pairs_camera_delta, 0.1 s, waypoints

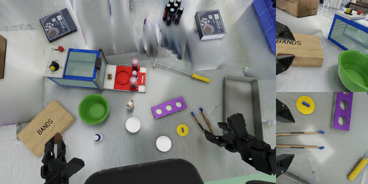R 351 167 730, -18 -13 98, 90 -42 11, 69. L -361 216 692, -34 -60 73, 52 53 68, 35. Camera 830, 0 -27 -96

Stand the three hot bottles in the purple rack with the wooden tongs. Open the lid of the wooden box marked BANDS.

R: position x=-1 y=-1 z=+0 rotation rx=-0.2 ry=-0.1 rz=+0.0 grip=+1 | L: position x=-4 y=+10 z=+4 rotation rx=-0.7 ry=-2.7 rz=+1.0 grip=-1
